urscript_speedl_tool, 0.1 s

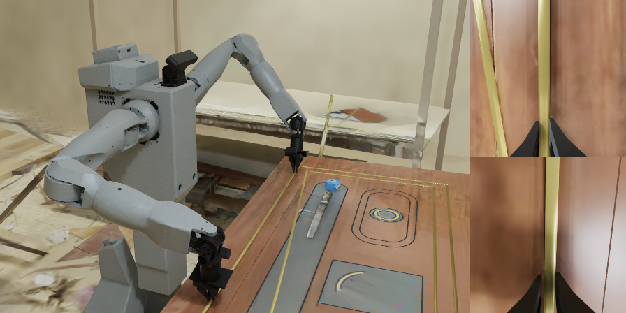R -63 852 1194, 1 97 23, 94 7 -33, 12. L 272 840 2122, -5 95 -30, -94 6 34, 9. Base. Camera 869, 0 34 94, 100 0 0

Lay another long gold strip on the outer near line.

speedl(in_tool([0.000, 0.000, 0.000, 0.00, 0.00, 0.00]), a=5) # right
rq_move(222) # right
speedl(in_tool([-0.006, 0.008, 0.012, -0.03, -0.01, -0.01]), a=5) # left
rq_move(250) # left
set_base([0.000, 0.000, 0.00])
